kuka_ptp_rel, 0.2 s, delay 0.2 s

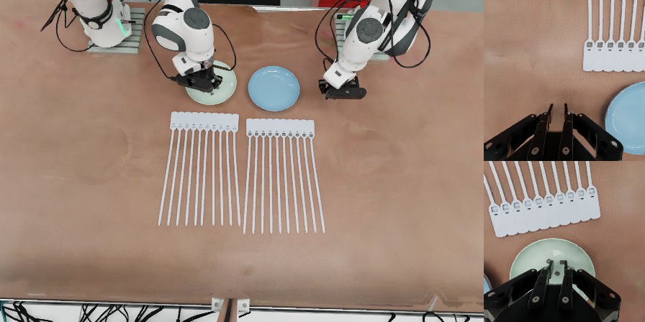R joints 41 19 16 -140 -17 155 85, 243 -119 31, 0 -4 -100, -23 -97 4, 28. L joints -20 -1 -12 -169 -4 167 -29, 269 359 41, -1 0 -100, -1 -100 0, 27. Camera 860 20 1022, -31 1 -95, -2 100 1

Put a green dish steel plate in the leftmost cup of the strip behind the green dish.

R: PTP_REL {A1 0.28, A2 0.34, A3 -0.34, A4 0.04, A5 -0.14, A6 0.29, A7 0.15}
R: GRIP(27.5)
L: GRIP(26.8)
